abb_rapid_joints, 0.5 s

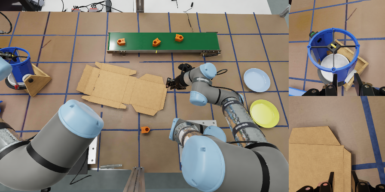R joints 75 -107 149 -132 -64 -1, 326 -204 78, 9 39 -92, -22 -89 -40, 30. L joints -36 -64 -120 -56 85 51, 378 628 349, 37 31 -88, 8 -95 -30, 30. Camera -30 -29 987, 31 -1 -95, -1 -100 1
T_ROB_R: MoveAbsJ [74.5,-106.8,148.7,-131.9,-64.4,-0.7], vmax, fine, tool0;
T_ROB_R: g_MoveTo 29.8;
T_ROB_L: MoveAbsJ [-36.2,-64.5,-120.0,-56.4,84.7,51.3], vmax, fine, tool0;
T_ROB_L: g_MoveTo 30.4;

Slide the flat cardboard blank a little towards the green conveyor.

T_ROB_R: MoveAbsJ [74.6,-106.9,149.5,-132.9,-63.9,-0.2], vmax, fine, tool0;
T_ROB_L: MoveAbsJ [-33.7,-69.9,-123.8,-45.2,83.1,53.3], vmax, fine, tool0;
T_ROB_L: g_MoveTo 29.8;
